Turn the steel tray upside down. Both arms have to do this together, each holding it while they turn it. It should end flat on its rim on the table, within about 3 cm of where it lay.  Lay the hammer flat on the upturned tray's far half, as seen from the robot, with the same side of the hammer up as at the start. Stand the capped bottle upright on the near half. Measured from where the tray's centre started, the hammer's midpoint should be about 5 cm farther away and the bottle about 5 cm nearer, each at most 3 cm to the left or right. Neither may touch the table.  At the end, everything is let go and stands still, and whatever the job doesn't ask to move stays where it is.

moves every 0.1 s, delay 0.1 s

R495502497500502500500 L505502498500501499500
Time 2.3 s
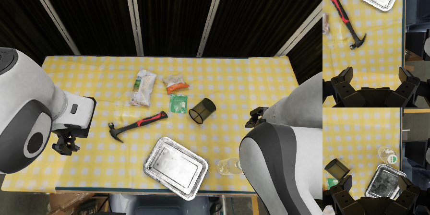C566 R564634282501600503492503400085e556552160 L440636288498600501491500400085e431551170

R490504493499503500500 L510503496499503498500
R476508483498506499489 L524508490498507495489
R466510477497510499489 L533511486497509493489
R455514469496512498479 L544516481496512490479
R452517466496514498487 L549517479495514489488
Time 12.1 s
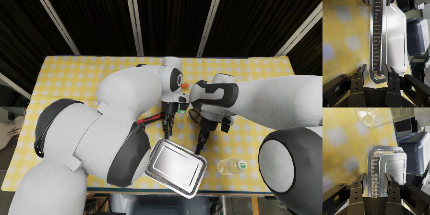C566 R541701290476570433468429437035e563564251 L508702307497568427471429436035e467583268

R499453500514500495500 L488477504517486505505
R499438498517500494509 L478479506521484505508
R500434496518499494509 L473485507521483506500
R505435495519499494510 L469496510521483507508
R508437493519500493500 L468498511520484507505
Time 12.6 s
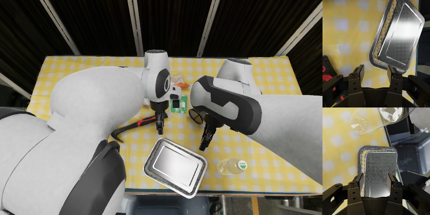C566 R541670290485589458464455418045e557548218 L497693312506590456501456410045e460563253

R517441486519500493507 L469500512521484507508
R524444480519500493505 L468501512521483507505
R539467468519499494508 L467503511521483508508
R548487462518499494500 L468504512521483508505
R545506465514500495500 L473506511514490505500
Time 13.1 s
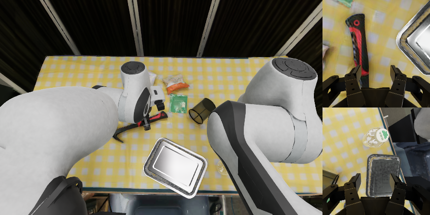C566 R557648278496600491461490408057e551547174 L480693320502600495534494406058e454553242

R535508473510500496500 L477508508506496502500
R520508486504500498500 L485507508
R512510493 L494507506
R504506499 L501505501
R502501501 L502503502
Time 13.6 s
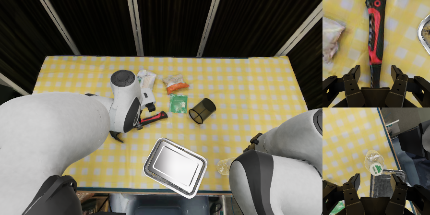C566 R566652270500600500461500408057e548555156 L473696322500600500537500407058e453553241

R502499500
R502499500
hold
hold
hold
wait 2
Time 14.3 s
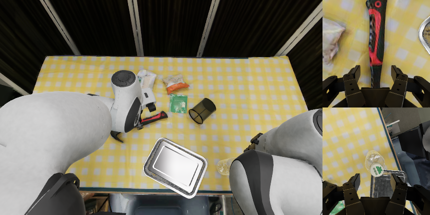C566 R567652270500600500461500408057e548555157 L473696322500600500538500407058e454554242

hold
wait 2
R500506499 L501506499
R501511499 L502513499
R501520499500500500493 L502523500
R501523500501500500493 L502527501
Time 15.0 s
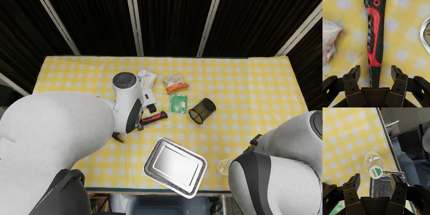C566 R567655270500600499461499408054e548554158 L474701322500600499538499407058e455555244

R500519500 L501521501
R500512501 L501512501
R499504501500500501460 L500502501501501500460
R499502501500500501460 L500500500501501500460
R499500501500500500460 L500500500501500500460
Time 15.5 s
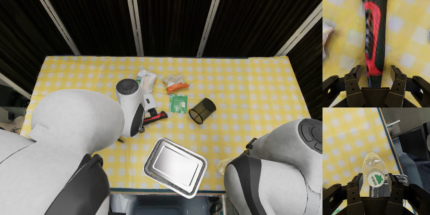C566 R567661270500600499461499408037e549552161 L474707322500600500537500407046e458559249

R499500501501500500463 L500500499500500500460
R499500501500500500471 L499500500500500500463
R499500500500500500471 L500501498500500500469
R499500500500500500471 L500500498500500500469
L500500498500500500469
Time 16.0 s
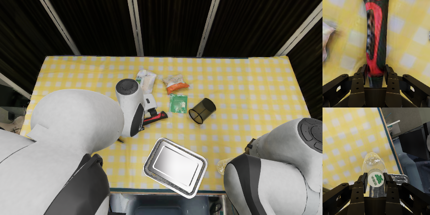C566 R567661270500600499461499408029e549552161 L474707322500600500537500407031e458559249

hold
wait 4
L500495498499502500490
L501489498499505500490
L511477492500511500490
L520468488501515500490
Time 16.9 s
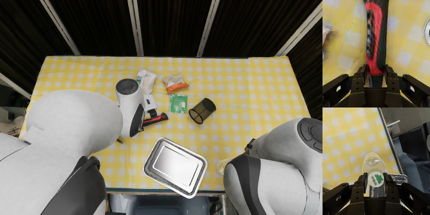C566 R567661270500600499461499408029e549552161 L476704320500600500529500404031e457557245

L533472475501518500490
L539482470501521500490
L542493467501522501490
L543495468501521500490
L543497470501521500490
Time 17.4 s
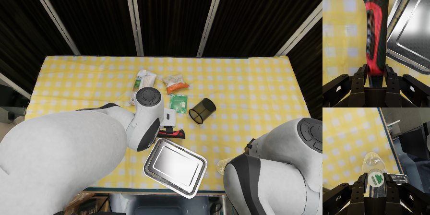C566 R567661270500600499461499408029e549552161 L496696304500600500490500400031e456551235

L543498470500521500490
L539503473501516500490
L535505477501511499490
L523510487501505500490
L515512494
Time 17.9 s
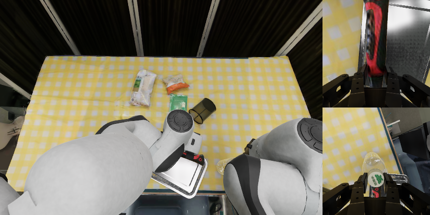C566 R567661270500600499461499408029e549552161 L514699288500600500465500406031e461552232

L507510502
L503508504
L501502504
L501499504
L501499504
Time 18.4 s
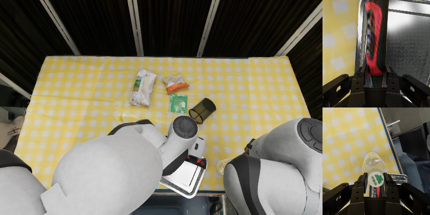C566 R567661270500600499461499408029e549552161 L516703288499600500465500406031e464554234

L501499504
L501499504
L501499502
hold
hold
R500495500 L501499500500500500527
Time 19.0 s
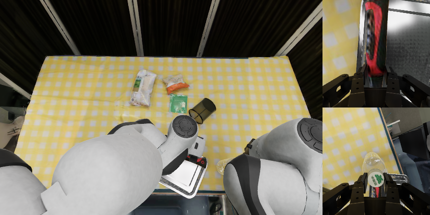C566 R567661270500600499461499408029e549553160 L516702289500600500465500406031e464554234

R500490500 L501499500500500500527
R494476500 L501492500500500500527
R489465500 L500486500500500500519
R473464496 L494468499500500500511
R462469493 L488456499
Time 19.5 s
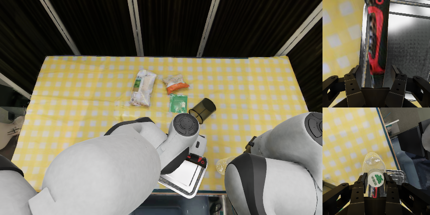C566 R562650269500600500461499408029e549556154 L516696289500600501465501406058e459551230

R452481491 L467454499
R451486491 L450462500
R450494491 L436477501
R450497492 L435483501
R450502492 L437486501
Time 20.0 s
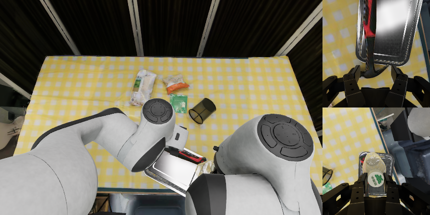C566 R536645264500600499461499408029e552561147 L492678290500600501465501406058e439544215

R450505492 L439486501
R457512494 L449487500
R463516497 L459490499
R480519500 L475495499
R490519501 L484497500
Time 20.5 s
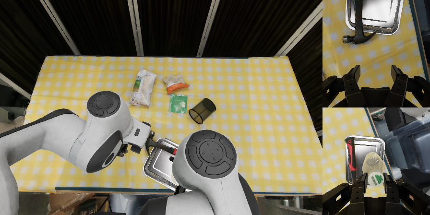C566 R515652260500600499461499408029e554559150 L468672291500600501465501406058e427543204

R499513502 L494499499
R498509502 L498500499
R498502503
R499501502e496501499
Re496501499
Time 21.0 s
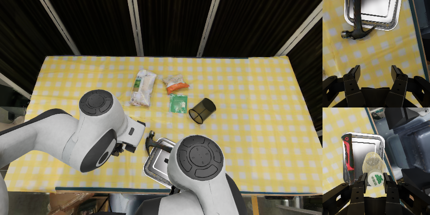C566 R515656260500600499461499408029e553557152 L466672292500600501465501406058e426543203

hold
hold
hold
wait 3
R501501501500500500533
R500501501500500500533
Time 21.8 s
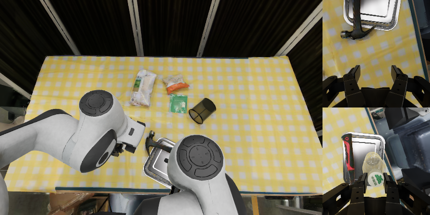C566 R515656260500600499461499408029e552557152 L466672291500600501465501406058e426543203

R500501501500500500533
R500499501501500500525
R500491501500500500517
R500484500500500500508
R503464499
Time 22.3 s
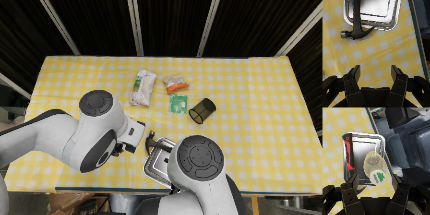C566 R514653260499600500461499408062e553559150 L466672291500600501465501406058e426543203

R506450499
R516451493
R526464489
R526483490
R517490494
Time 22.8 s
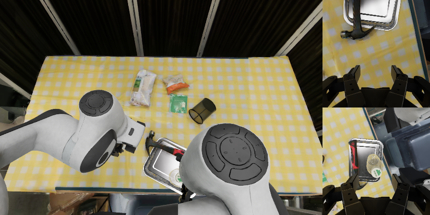C566 R522634257499600500461500408061e554565143 L466672291500600501465501406058e426543203

R507497497
R504499499
R502499500
R502499500
R502499500
R502499500
R502499500
hold
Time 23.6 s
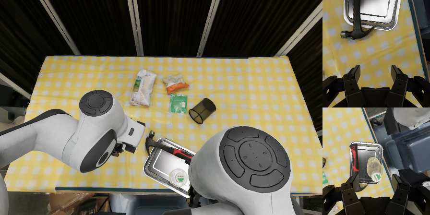C566 R524633256500600500461500408061e555567140 L466672291500600501465501406058e426543203

hold
hold
hold
hold
hold
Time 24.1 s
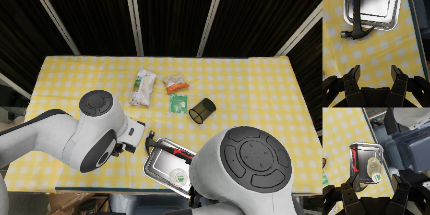C566 R524633256500600500461500408061e555567140 L466672291500600501465501406058e426543203

hold
hold
hold
hold
hold
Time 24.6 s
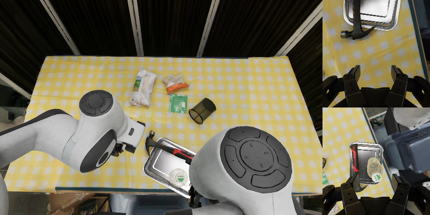C566 R524633256500600500461500408061e555567140 L466672291500600501465501406058e426543203

hold
hold
hold
hold
hold
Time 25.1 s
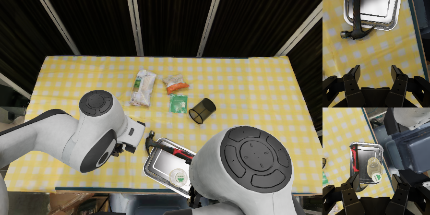C566 R524633256500600500461500408061e555567140 L466672291500600501465501406058e426543203

done
